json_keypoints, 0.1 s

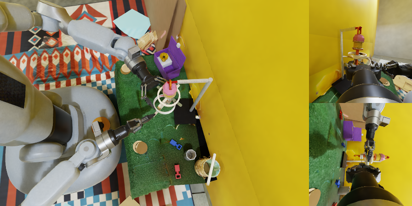R 457 -47 148, 95 31 2, -2 1 100, 1. L 508 -15 183, 39 -91 -11, -91 -40 5, 89. Camera 422 -247 848, 7 34 -94, 98 -19 0
{"right": {"points": [342.5, -84.4, 145.7, 456.9, -47.3, 137.6, 456.4, -47.2, 158.4]}, "left": {"points": [460.8, 94.5, 195.3, 458.1, -36.9, 185.4, 558.1, 6.9, 179.6]}}

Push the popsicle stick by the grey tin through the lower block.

{"right": {"points": [351.2, -79.5, 145.0, 465.7, -43.1, 137.0, 465.4, -43.0, 157.0]}, "left": {"points": [460.8, 94.5, 195.4, 463.0, -34.8, 185.3, 553.3, 4.8, 180.0]}}
